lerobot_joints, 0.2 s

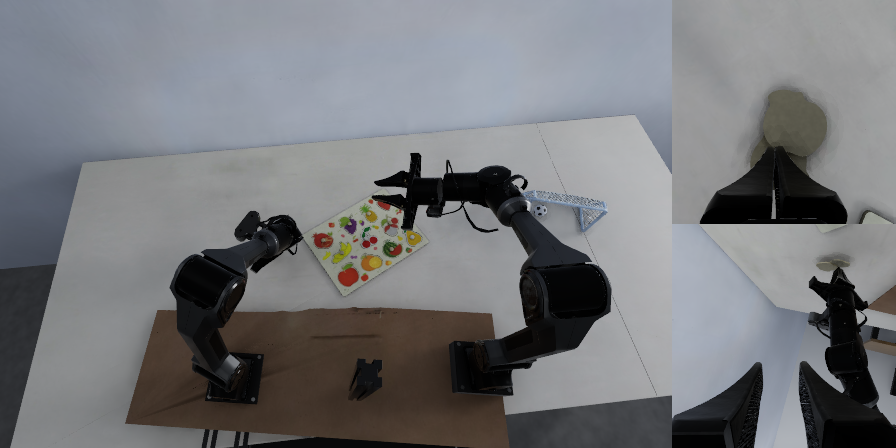R joints 2 90 -59 78 62 51, 334 -65 282, 30 87 -40, -94 19 -28, 26. L joints -22 103 -53 35 47 -112, 313 222 39, 23 34 -91, 84 -54 1, 0. Camera -98 40 976, 46 -1 -89, -3 -100 -1
{"right_j1.pos": 2.2, "right_j2.pos": 90.1, "right_j3.pos": -59.0, "right_j4.pos": 78.4, "right_j5.pos": 62.3, "right_j6.pos": 51.3, "right_grip.pos": 26, "left_j1.pos": -22.2, "left_j2.pos": 103.5, "left_j3.pos": -52.8, "left_j4.pos": 35.1, "left_j5.pos": 46.6, "left_j6.pos": -112.0, "left_grip.pos": 0}

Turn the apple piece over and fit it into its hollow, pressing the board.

{"right_j1.pos": 1.9, "right_j2.pos": 89.7, "right_j3.pos": -59.3, "right_j4.pos": 79.0, "right_j5.pos": 63.4, "right_j6.pos": 50.7, "right_grip.pos": 26, "left_j1.pos": -22.8, "left_j2.pos": 102.4, "left_j3.pos": -53.8, "left_j4.pos": 35.5, "left_j5.pos": 44.6, "left_j6.pos": -112.1, "left_grip.pos": 0}
